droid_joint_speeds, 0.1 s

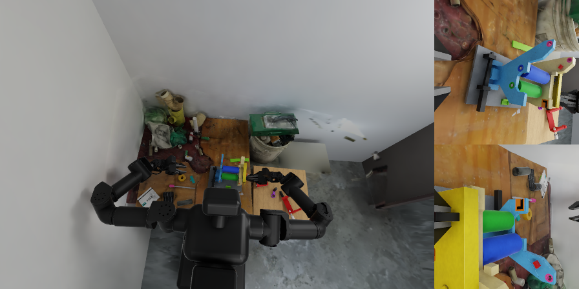R joints -19 -70 48 -101 -37 -10 51, 341 -193 157, 2 87 -50, 100 -2 1, 10. L joints -77 93 -101 -118 47 1 -44, 339 251 221, 15 -76 -63, -98 -20 0, 30. Camera -85 14 1424, 47 2 -88, 9 -100 2

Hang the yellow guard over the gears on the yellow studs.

[0.01, 0.00, 0.00, 0.04, 0.00, -0.04, 0.02, 1.00, 0.00, 0.00, 0.00, 0.00, 0.00, 0.00, 0.00, 0.72]
